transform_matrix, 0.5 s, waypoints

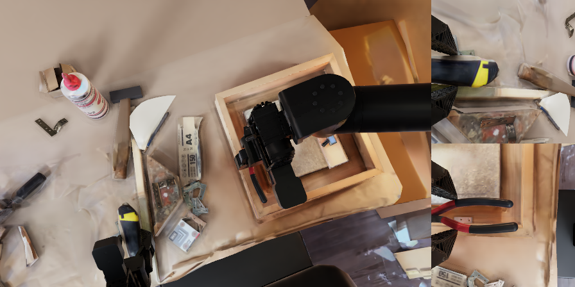R 319 -119 108, -2 0 -100, -3 100 0, 44. L 252 213 31, 59 -3 -81, -4 -100 1, 46. Camera 205 18 983, 20 -7 -98, -32 -95 0
right matrix: -0.999 -0.027 -0.017 0.319 -0.027 1.000 0.000 -0.119 0.017 0.000 -1.000 0.108; gripper: 0.044
left matrix: 0.808 -0.040 0.588 0.252 -0.025 -0.999 -0.034 0.213 0.589 0.012 -0.808 0.031; gripper: 0.046

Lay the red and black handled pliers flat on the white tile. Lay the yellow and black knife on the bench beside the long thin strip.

right matrix: -1.000 -0.026 -0.004 0.362 -0.026 1.000 -0.001 -0.173 0.004 -0.001 -1.000 0.083; gripper: 0.000
left matrix: 0.813 -0.040 0.581 0.248 -0.026 -0.999 -0.032 0.214 0.582 0.010 -0.813 0.016; gripper: 0.000
